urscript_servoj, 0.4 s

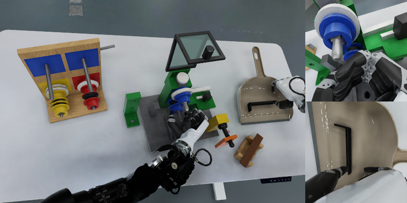R joints 41 -41 12 52 -114 -12 -14, 475 -429 67, 25 6 -97, 96 10 25, 31, tips -34 98 197, -38 153 215, -44 110 161, -64 116 153, -85 122 146. L joints -32 -7 -14 -68 -128 -22 -3, 397 -36 83, 80 23 -56, 6 -95 -31, 49, tips 39 100 193, 42 181 205, 46 120 151, 68 124 144, 89 128 137. Camera 146 195 762, 39 -19 -90, -7 -98 18
servoj([0.7204, -0.7101, 0.2036, 0.9115, -1.9825, -0.2162, -0.2369]) # right
rq_move(173) # right
set_thumb([-0.034, 0.098, 0.197]) # right
set_index([-0.038, 0.153, 0.215]) # right
set_middle([-0.044, 0.110, 0.161]) # right
set_ring([-0.064, 0.116, 0.153]) # right
set_little([-0.085, 0.122, 0.146]) # right
servoj([-0.5625, -0.1242, -0.2373, -1.1809, -2.2357, -0.3911, -0.0528]) # left
rq_move(122) # left
set_thumb([0.039, 0.100, 0.193]) # left
set_index([0.042, 0.181, 0.205]) # left
set_middle([0.046, 0.120, 0.151]) # left
set_ring([0.068, 0.124, 0.144]) # left
set_little([0.089, 0.128, 0.137]) # left

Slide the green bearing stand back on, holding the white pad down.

rq_move(168) # right
set_thumb([-0.033, 0.098, 0.196]) # right
servoj([-0.5328, -0.0838, -0.2095, -1.2976, -2.2079, -0.4575, -0.0942]) # left
rq_move(75) # left
set_thumb([0.039, 0.096, 0.193]) # left
set_index([0.041, 0.186, 0.204]) # left
